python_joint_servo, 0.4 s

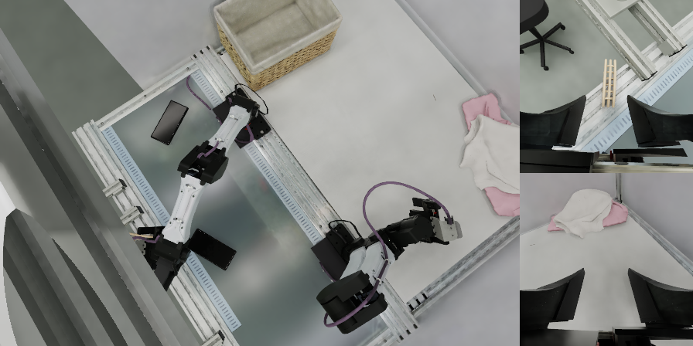R joints 1 48 1 35 18 15, 274 -343 91, 92 -32 -21, -36 -92 -16, 80. L joints -148 151 132 -52 54 58, -529 112 44, -60 58 -56, 64 76 11, 80. Camera -190 -40 1043, 9 13 -99, 81 -58 0
right.servo_j([0.020, 0.843, 0.017, 0.605, 0.322, 0.265])
right.gripper.move(0.080)
left.servo_j([-2.591, 2.633, 2.301, -0.904, 0.935, 1.020])
left.gripper.move(0.080)

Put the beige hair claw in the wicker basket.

left.servo_j([-2.592, 2.644, 2.316, -0.911, 0.991, 1.037])
